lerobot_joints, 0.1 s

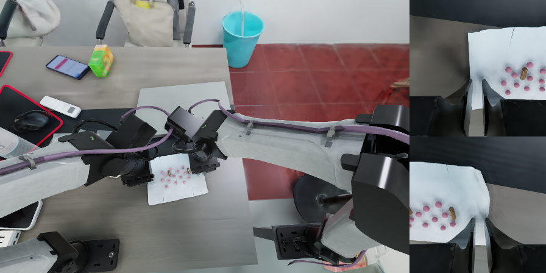R joints 53 111 72 -41 2 44, 205 -10 15, 13 12 -98, 15 -98 -10, 12. L joints -38 86 43 -36 -3 -47, 185 145 15, 18 -8 -98, 15 -98 11, 13. Camera 59 -2 564, 43 -5 -90, -6 -100 3
{"right_j1.pos": 52.6, "right_j2.pos": 110.9, "right_j3.pos": 72.2, "right_j4.pos": -40.8, "right_j5.pos": 1.9, "right_j6.pos": 44.2, "right_grip.pos": 14, "left_j1.pos": -37.6, "left_j2.pos": 86.2, "left_j3.pos": 43.2, "left_j4.pos": -35.7, "left_j5.pos": -3.0, "left_j6.pos": -46.7, "left_grip.pos": 15}

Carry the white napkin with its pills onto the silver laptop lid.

{"right_j1.pos": 52.6, "right_j2.pos": 110.8, "right_j3.pos": 71.2, "right_j4.pos": -39.9, "right_j5.pos": 1.7, "right_j6.pos": 44.5, "right_grip.pos": 13, "left_j1.pos": -37.3, "left_j2.pos": 86.6, "left_j3.pos": 41.7, "left_j4.pos": -34.8, "left_j5.pos": -1.6, "left_j6.pos": -46.1, "left_grip.pos": 7}
